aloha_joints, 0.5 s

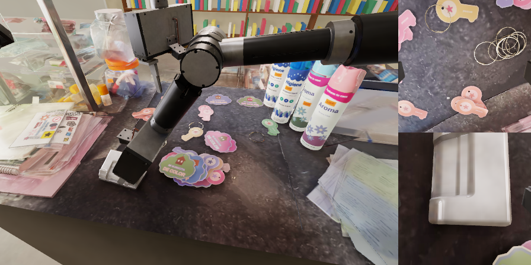R joints 31 104 -10 -78 121 48 5, 389 204 55, 7 54 -84, 99 -13 0, 82. L joints -36 81 9 -65 -128 101 63, 585 156 168, -4 -7 -100, -86 51 0, 82. Torso joints 489. Base. Head 9 41. Camera 140 13 394, 74 12 -66, 16 -99 0
[-0.635, 1.407, 0.156, -1.131, -2.238, 1.755, 1.100, 1.00, 0.541, 1.823, -0.172, -1.355, 2.109, 0.837, 0.093, 1.00, 0.489, 0.000, 0.000, 0.000, 0.158, 0.722]

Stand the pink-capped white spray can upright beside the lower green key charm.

[-0.635, 1.407, 0.156, -1.131, -2.238, 1.755, 1.099, 1.00, 0.844, 1.661, -0.260, -1.662, 1.957, 0.695, 0.634, 1.00, 0.489, 0.000, 0.000, 0.001, 0.158, 0.720]
